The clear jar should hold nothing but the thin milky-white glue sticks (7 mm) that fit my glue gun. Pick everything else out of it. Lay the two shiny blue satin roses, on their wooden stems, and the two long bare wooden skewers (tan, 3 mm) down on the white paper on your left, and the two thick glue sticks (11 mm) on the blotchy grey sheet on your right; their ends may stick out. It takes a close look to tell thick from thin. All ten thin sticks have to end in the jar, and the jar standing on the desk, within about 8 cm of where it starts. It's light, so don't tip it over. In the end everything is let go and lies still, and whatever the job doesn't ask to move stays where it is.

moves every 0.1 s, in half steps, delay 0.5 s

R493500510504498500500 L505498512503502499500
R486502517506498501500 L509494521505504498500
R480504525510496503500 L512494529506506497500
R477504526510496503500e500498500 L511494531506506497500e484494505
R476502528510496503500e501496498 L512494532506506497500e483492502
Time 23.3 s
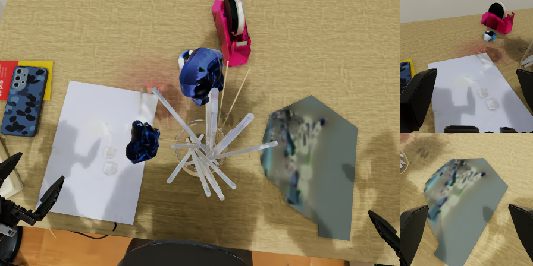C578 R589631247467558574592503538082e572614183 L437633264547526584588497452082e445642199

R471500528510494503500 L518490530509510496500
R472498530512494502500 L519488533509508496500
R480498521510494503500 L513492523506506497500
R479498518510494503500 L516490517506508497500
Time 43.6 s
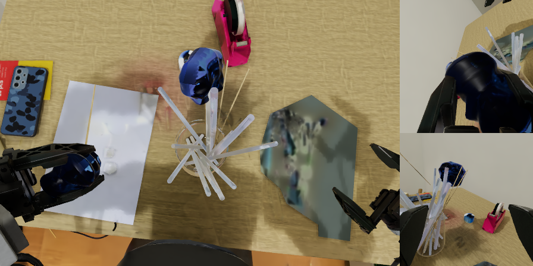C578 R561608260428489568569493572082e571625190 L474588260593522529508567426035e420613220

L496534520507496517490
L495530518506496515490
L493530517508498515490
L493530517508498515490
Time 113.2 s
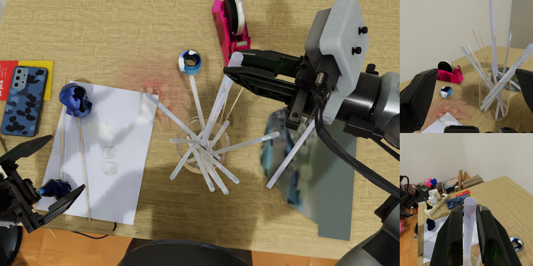C578 R514571282409519538541515590011e569585240 L457608263583489555556507417080e427615191

R560534562521522473490
R545532552518516480490
R539536550523510483490
R535540553528506486490
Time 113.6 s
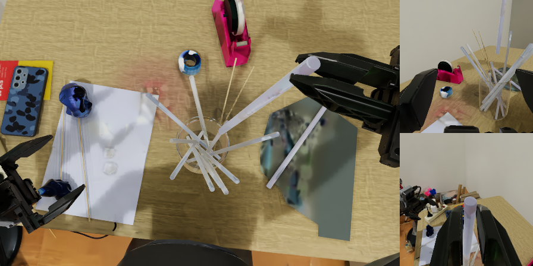C578 R524557277411514542543500590011e573581233 L457608263583489555556507417080e427615191

R529538547528504486490
R521536536536500488490
R520544534541498488490
R515538526534498491490
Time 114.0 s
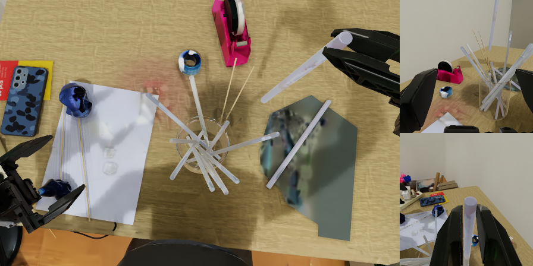C578 R532561285417519552551487585011e574582231 L457608263583489555556507417080e427615191

R513532514537496490490
R518544510535496489490
R519556508534494487490
R522550496534494484490
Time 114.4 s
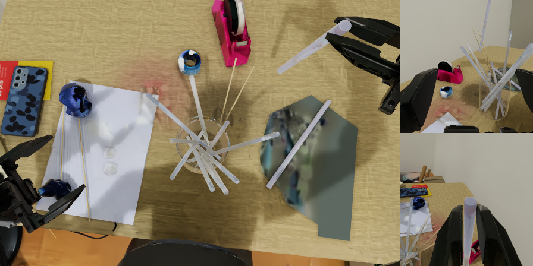C578 R537571294420518557552472581011e576588231 L457608263583489555556507417080e427615191

R532552488531498480490
R537560481530498478490
R522532485522498485490
R525528475519498481490
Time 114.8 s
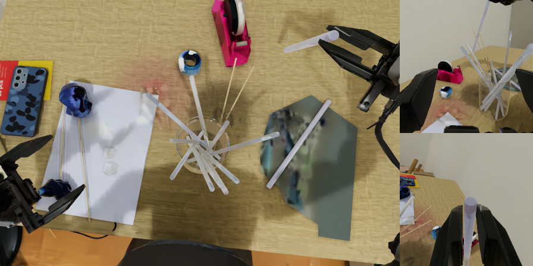C578 R541583298419512558547454575011e578598229 L457608263583489555556507417080e427615191

R534536466518500476490
R542546459518500471490e507522463
R543540455519500469490e506518460
R544536449518502467490
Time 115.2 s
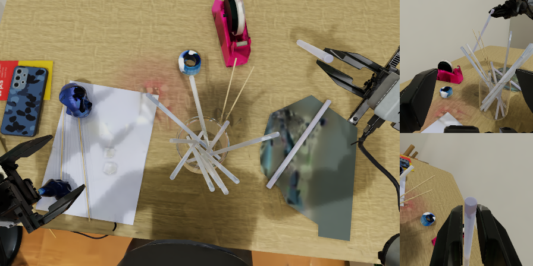C578 R546594297420512559542441569011e579604226 L457608263583489555556507417080e427615191

R541532449515502467490
R530530448517502468490
R523534444517502468490
R521538445515504467490
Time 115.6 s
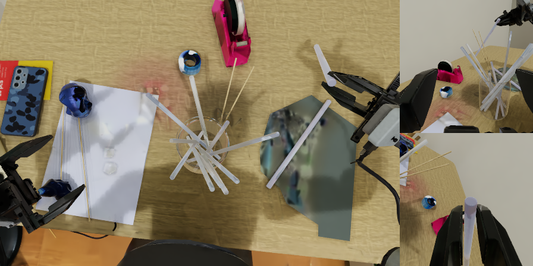C578 R551602292422518560534432565011e580608220 L457608263583489555556507417080e427615191

R509536446516506470490
R501540448517510473490
R495546445517512473490
R496522466514508478490
